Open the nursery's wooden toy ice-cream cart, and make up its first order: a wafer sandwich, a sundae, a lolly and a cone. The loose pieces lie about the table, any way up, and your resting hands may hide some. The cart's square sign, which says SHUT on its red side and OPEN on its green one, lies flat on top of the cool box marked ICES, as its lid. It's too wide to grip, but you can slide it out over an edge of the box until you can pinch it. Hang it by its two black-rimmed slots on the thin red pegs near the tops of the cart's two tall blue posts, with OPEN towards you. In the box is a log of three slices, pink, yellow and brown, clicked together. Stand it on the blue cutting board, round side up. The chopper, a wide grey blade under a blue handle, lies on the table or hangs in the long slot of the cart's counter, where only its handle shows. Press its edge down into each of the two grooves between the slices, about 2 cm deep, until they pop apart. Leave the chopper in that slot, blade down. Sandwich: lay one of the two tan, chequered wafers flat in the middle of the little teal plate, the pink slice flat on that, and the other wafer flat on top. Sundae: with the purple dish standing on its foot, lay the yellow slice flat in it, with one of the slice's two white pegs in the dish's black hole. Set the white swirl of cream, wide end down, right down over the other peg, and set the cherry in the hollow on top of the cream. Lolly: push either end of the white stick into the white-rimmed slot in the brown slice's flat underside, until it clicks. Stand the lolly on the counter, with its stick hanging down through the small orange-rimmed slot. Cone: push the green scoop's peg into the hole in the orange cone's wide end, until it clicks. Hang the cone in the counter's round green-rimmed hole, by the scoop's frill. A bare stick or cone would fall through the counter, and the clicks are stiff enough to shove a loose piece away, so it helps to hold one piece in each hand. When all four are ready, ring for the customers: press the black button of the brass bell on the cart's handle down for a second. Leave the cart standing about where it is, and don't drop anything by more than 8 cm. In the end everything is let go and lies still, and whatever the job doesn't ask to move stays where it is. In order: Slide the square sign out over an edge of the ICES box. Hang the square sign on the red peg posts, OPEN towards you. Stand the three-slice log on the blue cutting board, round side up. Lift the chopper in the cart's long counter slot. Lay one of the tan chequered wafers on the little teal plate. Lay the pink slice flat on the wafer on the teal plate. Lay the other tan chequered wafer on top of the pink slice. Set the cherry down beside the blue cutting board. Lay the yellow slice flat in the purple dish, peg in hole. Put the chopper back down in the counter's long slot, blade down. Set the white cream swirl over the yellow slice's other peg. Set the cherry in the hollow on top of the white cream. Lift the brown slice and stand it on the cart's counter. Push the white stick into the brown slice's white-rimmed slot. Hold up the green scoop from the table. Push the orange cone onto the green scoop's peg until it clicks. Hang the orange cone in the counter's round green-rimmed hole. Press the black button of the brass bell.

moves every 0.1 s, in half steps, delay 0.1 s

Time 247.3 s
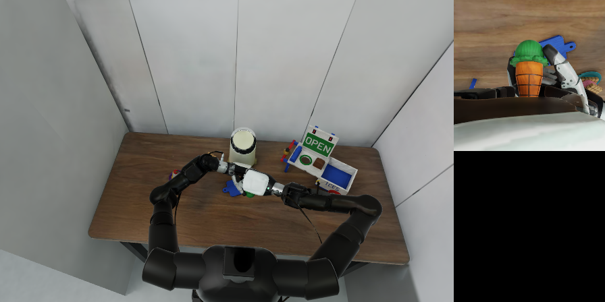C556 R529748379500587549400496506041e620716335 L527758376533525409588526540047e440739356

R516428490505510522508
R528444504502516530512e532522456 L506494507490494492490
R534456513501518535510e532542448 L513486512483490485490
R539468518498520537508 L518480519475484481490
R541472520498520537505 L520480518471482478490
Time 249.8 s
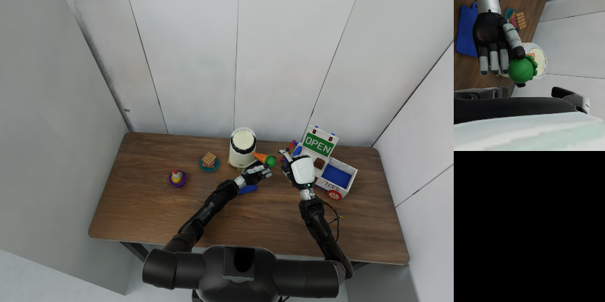C556 R556727391447552567474415546060e605765300 L544737398546412484564521574046e466767332

R506502501 L513488505487490486490
R504502501 L513486503487490486490
Re468518495 L511486504487492488490e520504490
Re466520495 L508488507487492488490e515502493
L509488504490492490490
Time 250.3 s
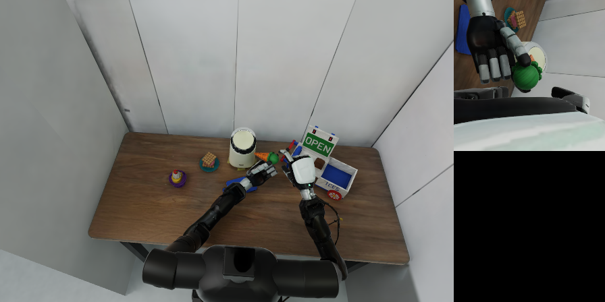C556 R557727391447552567475415546060e601767299 L546735400539408498560523576046e471769329

L511488502490494490490
L508490498492498491490
L504496499
hold
hold
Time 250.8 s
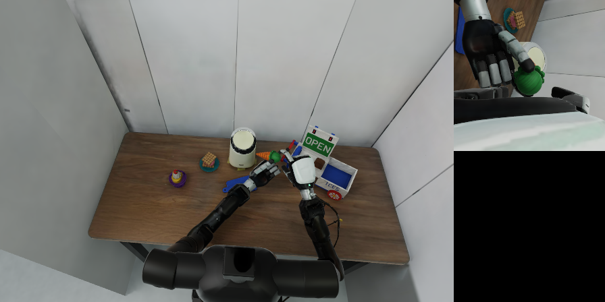C556 R557727391447552567475415546060e599769299 L548733400534406504559525577046e474769327

hold
hold
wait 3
R490506508502502498500
R481510516501504496500
R477510517
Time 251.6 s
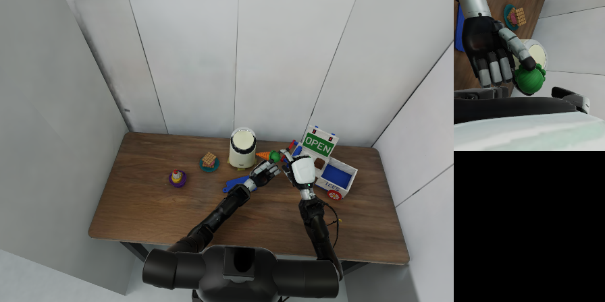C556 R557728392450553569475415546060e597769299 L548734400534406505559525577046e474769327

R481508514500502500500
R489506515e471510510
R488504513500502500500e471510508
R492502510
R492502510
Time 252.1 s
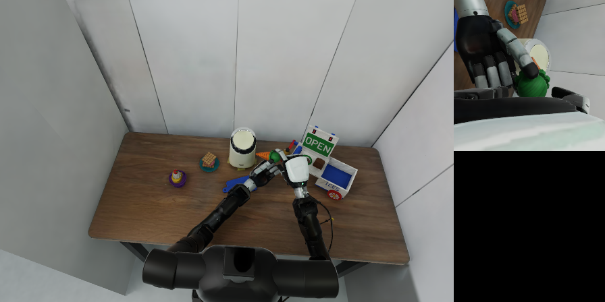C556 R553731395451554569474416548060e592771301 L548734400534406505559525577046e474769327

R492504512
R490502510
R493498506504500501460
R494496501504500501460
R496498499502500500460
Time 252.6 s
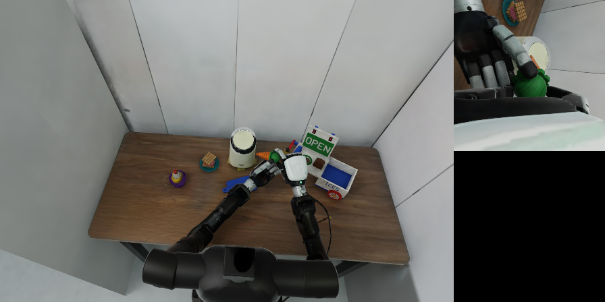C556 R553732397452553570475415547043e590772302 L548734400534406505559525577046e474769327

R494498499500498500465
R494498499500498500465
R496498499500498500465
R496498499
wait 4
L500500498502500502528
L500500498502500502528
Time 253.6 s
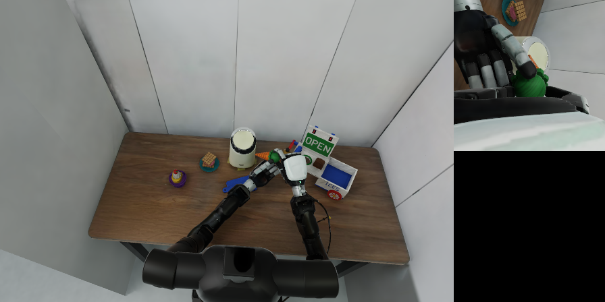C556 R552732397452553570475415547041e590772302 L548734400533406505559525577046e474769327

L500500500500500500522
R504496499 L500500500500500500507
R504496501 L500500500500500500505
R504498499 L500500500500500500505
hold
L502528489
L504556479
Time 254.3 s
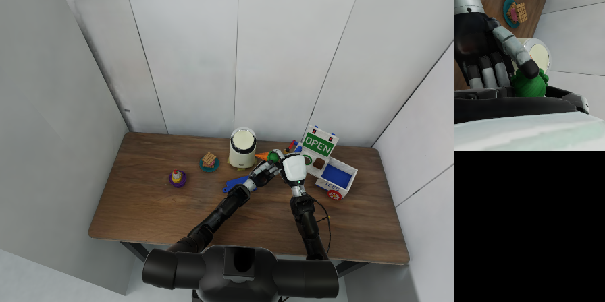C556 R552732397452554569474416548041e590772302 L548733400533406504559524577060e474769326

L504554483
R516492507494502493490 L483548477500496510500
R529488512487504486490 L455536471507492515500
R529484512489506486490 L456526477509494512500
R532478516491508486490 L443518483507492515500e435516483
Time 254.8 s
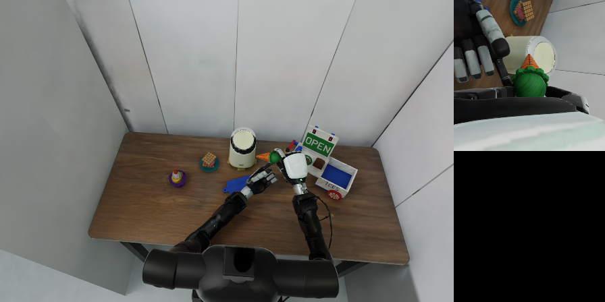C556 R554732398455560566471420553041e593770305 L544742394538407501556524579061e469773322

R537482519486508483490 L434504479510490518500
R539480520486506481490e530466543 L423492473515490521500
R527480513493504487490e514480530 L449500482507494515500
R525482513492504490490 L450500484507494515500
R528490517486506484490 L443498481510494516500
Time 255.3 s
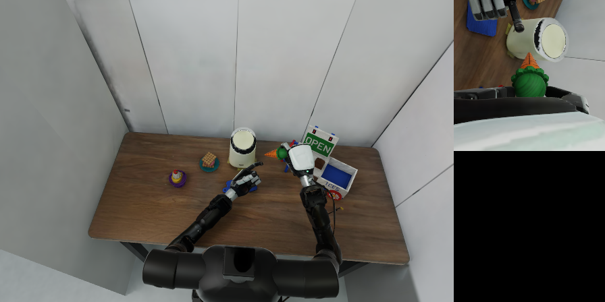C556 R561730401465572560465431563041e599763312 L530742391550413498547524585061e454775318

R539488520484508481490 L424494479512490520500
R528486517491506488490 L444500487507492515500
R528488517491508488490 L445498489507492515500
R532496518486510484490 L438496489510492520500
R537496521482510481490 L423494486513490522500
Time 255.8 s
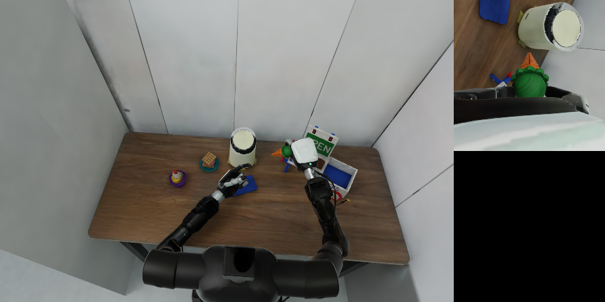C556 R567728404477582553460443572041e604756319 L517739387561421494538523590061e440774314

R526492517489506488490 L443498494507492515500
R526492517491508488490e505474525 L448496495507494515500
R530502516486510484490e508472527 L440494494510492518500
R537502521484512481490 L422490496513490522500
R528496517491508486490 L443496502508492517500
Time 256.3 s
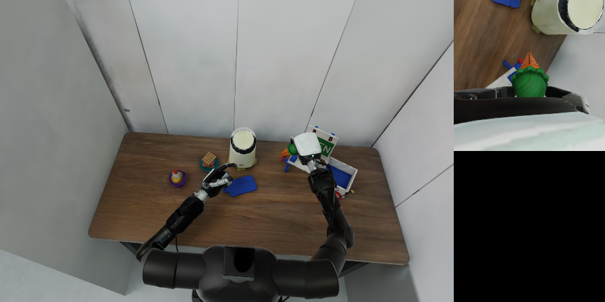C556 R574729407490590543460457581041e608749325 L502736385571431492529519594061e425770312

R528496517491510488490 L447496501508492517500
R532506516486512484490 L438492499510492518500
R537508519484514481490 L424490498513490522500
R526502515489508488490e517464515 L445494501507492515500
R526504515489510488490e517462515 L449494499507494515500e448462488
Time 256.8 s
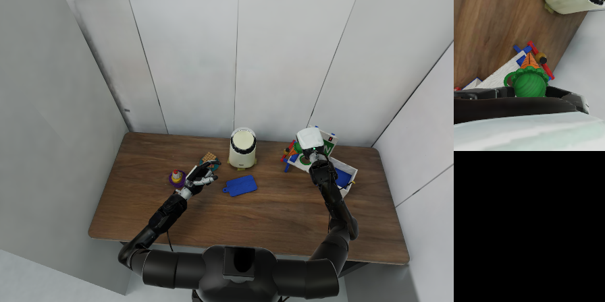C556 R581729411504594533463470588041e610742330 L486733386581442492519514597061e412763308

R534510517486514484490 L438492497510492516500e441454484
R539512518484516483490 L422488498513490522500
R526506515492510490490 L445492500509492514500
R526506515492512490490 L447494501507494515500
R532514516487514486490e506468517 L439494501510492518500
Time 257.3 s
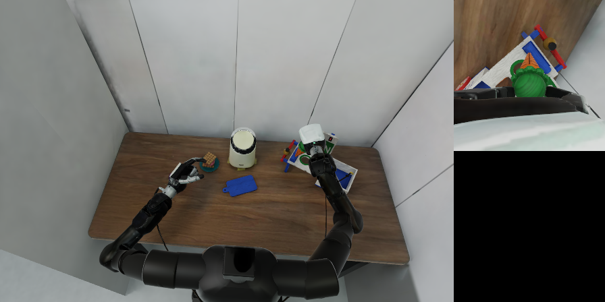C556 R587732414515596524468482593041e611736333 L473730385588454493512508599061e400753305

R536516517484516483490e504462520 L421492503511488522500
R527508513489512488490 L441494502507492515500
R522504510492510491490 L445496501507492515500
R521504510494510493490 L443494500510492516500
R521506510494510491490 L439494501508492517500
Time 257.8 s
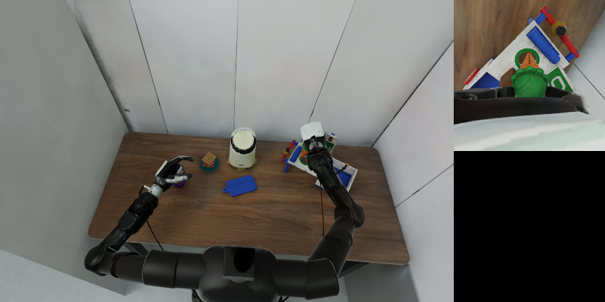C556 R592734416525596513475493597041e612731336 L460728385594466495506501600061e392745300

R516506507494508493490 L447496503507492513500e483478477
R511504504495504495490e507482505 L465500501504494509500e490490484
R507500503e509482502 L471500500504496507500
R506500501 L475500499504498507500
R507498503 L476500501504496507500
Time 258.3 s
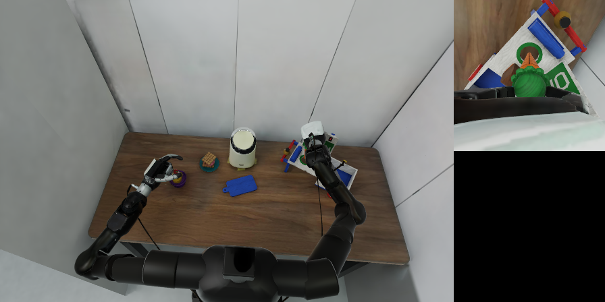C556 R594736417529595508478498598041e612728338 L451726385597474498501496600061e388740296

R504498501 L478500501501496506500
R504498501 L482500500501498506500
L482498500501498506500
L482500500503496505500
L484500499
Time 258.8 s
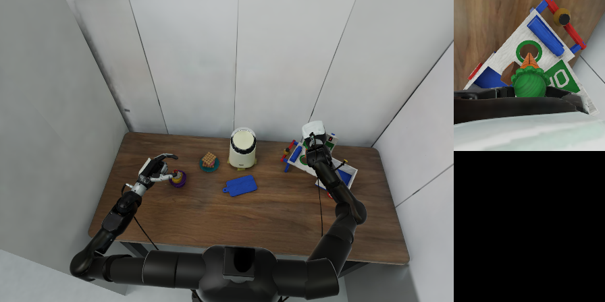C556 R595735417529595509479498598041e612728338 L447725385598479499499494600061e386737295

L490502500
L496502499
hold
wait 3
R498528502497500497490
R497554503496498493490
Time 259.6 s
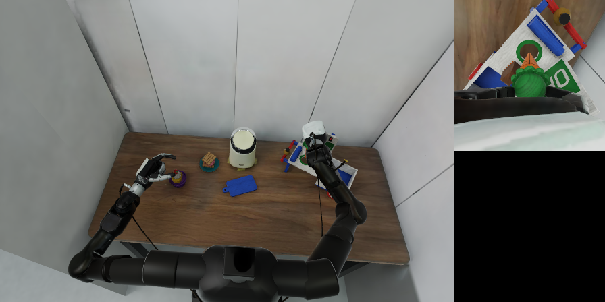C556 R595735418530595509479498598041e612728337 L445725385598480500498493600061e386736294

R498572500495498495490
R495584495493500497490
R499580494
R497570495
R497554497
